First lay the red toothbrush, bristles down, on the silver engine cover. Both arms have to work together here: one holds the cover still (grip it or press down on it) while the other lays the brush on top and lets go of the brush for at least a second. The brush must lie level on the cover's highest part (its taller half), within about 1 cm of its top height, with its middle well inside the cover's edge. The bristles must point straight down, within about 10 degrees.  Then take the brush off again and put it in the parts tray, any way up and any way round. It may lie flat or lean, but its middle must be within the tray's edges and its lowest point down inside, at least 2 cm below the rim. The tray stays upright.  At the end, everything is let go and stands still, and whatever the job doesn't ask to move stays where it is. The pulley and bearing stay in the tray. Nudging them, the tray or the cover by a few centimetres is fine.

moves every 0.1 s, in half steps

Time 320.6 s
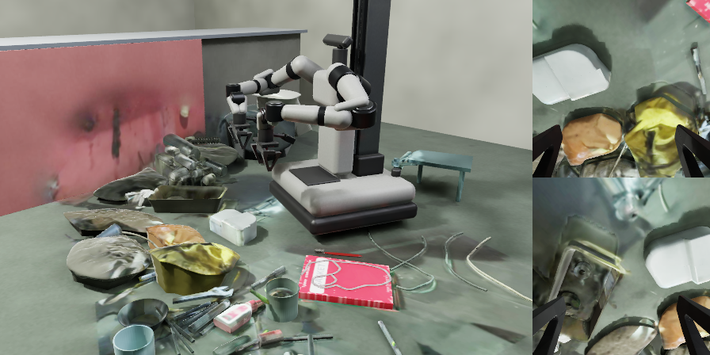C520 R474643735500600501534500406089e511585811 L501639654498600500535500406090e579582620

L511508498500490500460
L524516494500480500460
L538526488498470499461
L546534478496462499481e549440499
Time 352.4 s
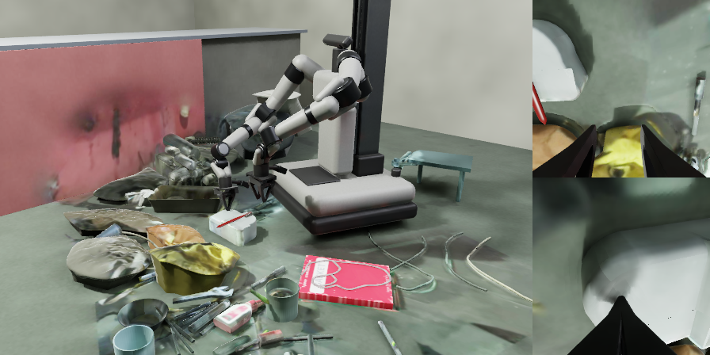C520 R462705706510596475555474421000e502613766 L497668646501600500562500422035e565566628

R503506497 L501496498
R503506497 L501496498
R503506497
R503506497
R503506497
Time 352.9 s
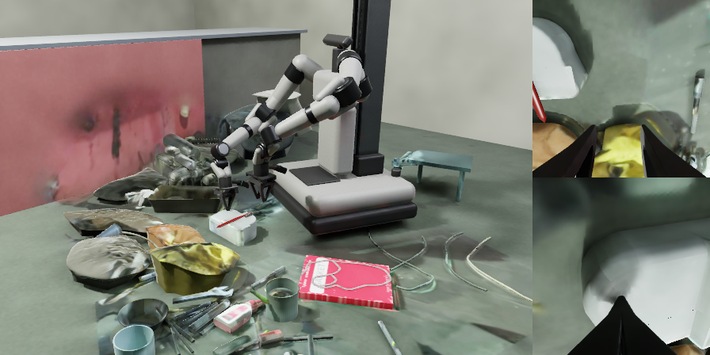C520 R462705706510596475555474421000e502613766 L497668646500600500563500422035e565566628

R503506497
R503506497
R503480497500500500536
R503454497500500500536
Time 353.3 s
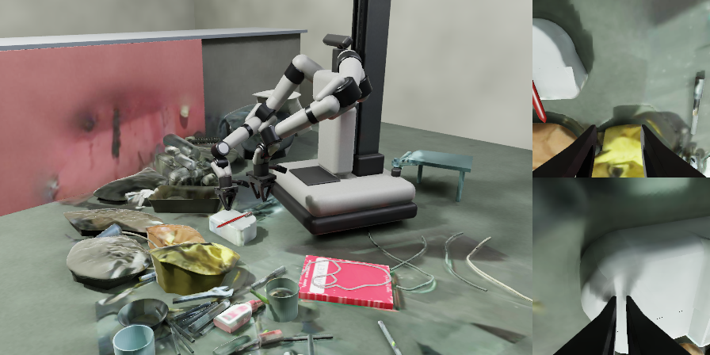C520 R463703705510596475555474421018e502613767 L497668646501600500563500422035e565566628

R517430483506498502528
R526424473513496505508
R540444455514492507500
R546472448516490508500
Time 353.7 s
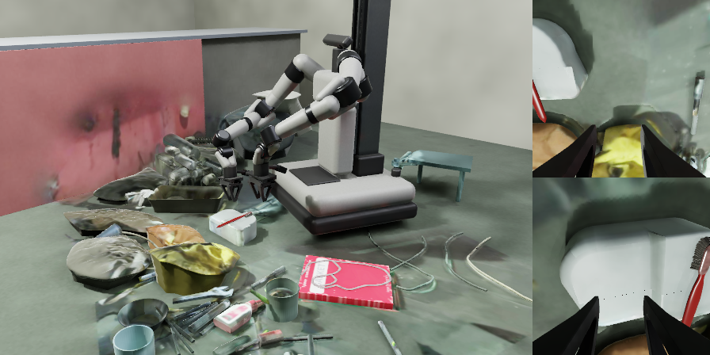C520 R468692700507599484557483420035e501610770 L497668646501600500563500422035e565566628

R548490449514494507500
R547492445513494507500
R538492448511494506500
R532492452509494505500
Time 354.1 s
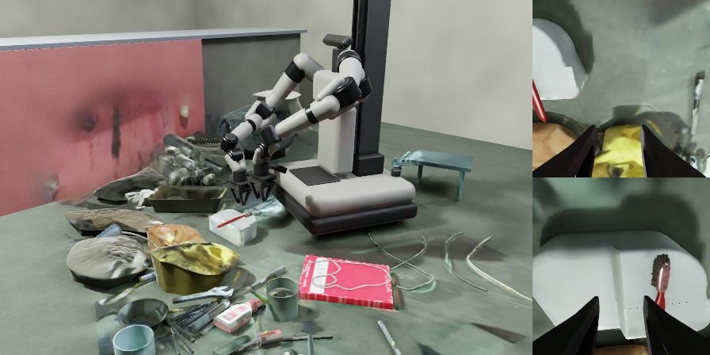C520 R477692690503600494561493421035e501610765 L497668646501600500563500422035e565566628

R528496463508494503500
R522498474506496502500
R516502478503498503500
R512508483503498503500
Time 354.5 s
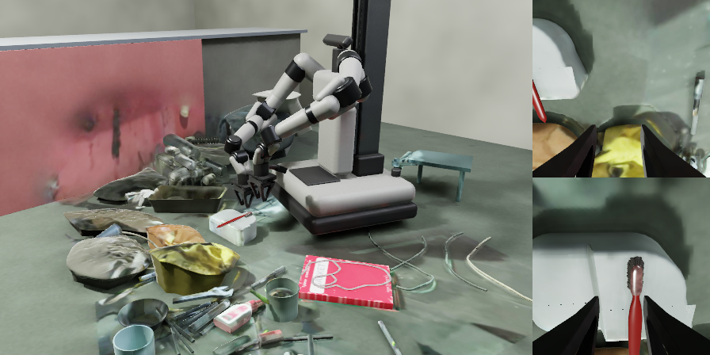C520 R481692686502600498563497422035e502611760 L497668646501600500563500422035e565566628

R510510489
R510510491504498501500
R512510491
R512510490
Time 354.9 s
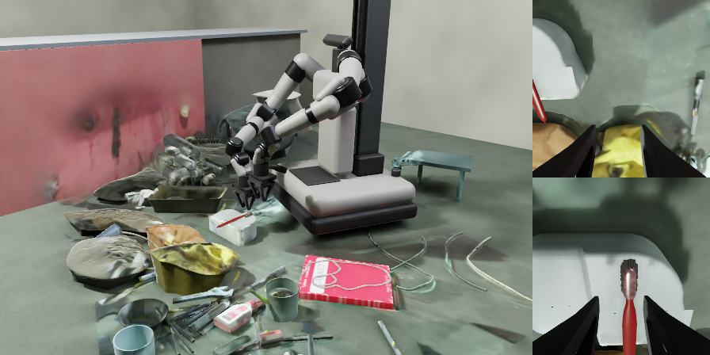C520 R482693684501600499563499422035e502611758 L497668646501600500563500422035e565566628

R510510489504498501500
R510508491
R509502493
R504500495
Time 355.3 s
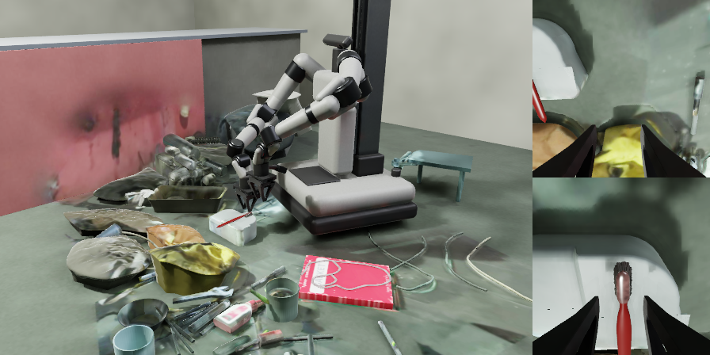C520 R483695683501600501563500423035e503612756 L497668646501600500563500422035e565566628

R503500497
R503500497
R505500498
hold
hold
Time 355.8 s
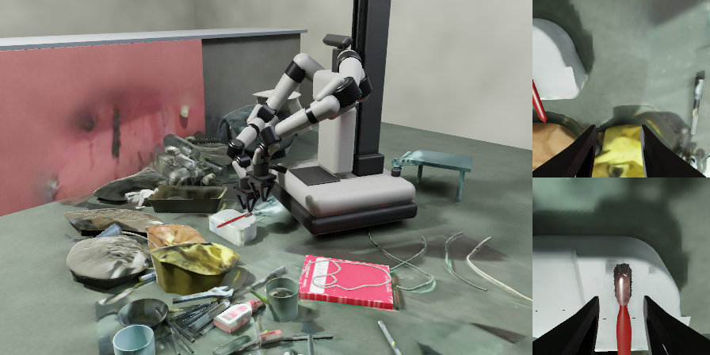C520 R483695684501600501564501423035e503612756 L497668646501600500563500422035e565566628

hold
hold
R501504498
R499510496
R500510494498498499500
